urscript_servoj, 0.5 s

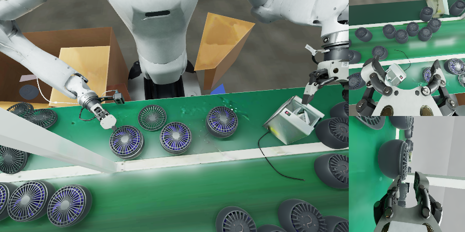R joints -64 -17 -3 -100 -145 52 23, 287 -228 90, 78 61 -14, 10 9 99, 34. L joints 99 -48 -129 -127 30 -4 -68, 415 423 347, 81 -10 -58, -12 -99 1, 121. Camera 568 -9 724, -42 6 -90, 13 99 0
servoj([-1.1161, -0.2956, -0.0539, -1.7408, -2.5389, 0.9065, 0.4062]) # right
rq_move(182) # right
servoj([1.7326, -0.8405, -2.2505, -2.2128, 0.5216, -0.0705, -1.1865]) # left
rq_move(0) # left

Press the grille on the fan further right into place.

servoj([-1.1634, -0.2445, 0.0018, -1.8079, -2.5373, 0.8863, 0.3971]) # right
rq_move(181) # right
